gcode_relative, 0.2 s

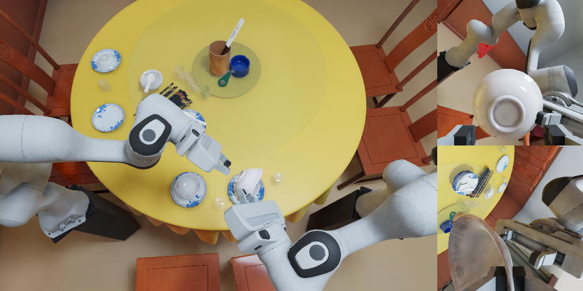R -55 -62 526, 89 44 -12, -23 65 73, 4. L 21 -16 525, -54 -77 -33, -58 6 82, 58. Camera -225 -5 1264, 39 2 -92, 1 -100 -1

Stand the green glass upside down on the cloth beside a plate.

T1 G91 G1 X0.0 Y0.0 Z0.0 A0.0 B0.0 C0.0 S0.0
T2 G91 G1 X-3.1 Y-5.5 Z-3.3 A0.0 B0.0 C0.0 S59.6
